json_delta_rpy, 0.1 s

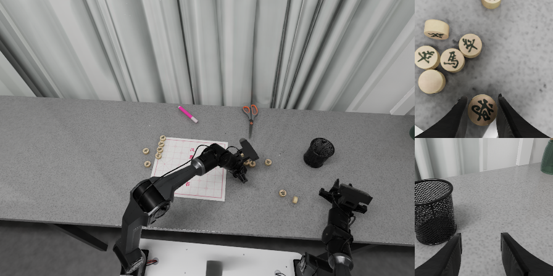R 255 -414 115, 89 -37 -26, -39 -92 1, 36. L 330 -67 44, 23 -42 -88, -87 -50 0, 25. Camera -116 43 905, 56 3 -82, 6 -100 0

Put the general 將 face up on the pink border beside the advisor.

{"left": {"position": {"x": 0.1, "y": -0.2, "z": -0.6}, "grip": 0.18}}
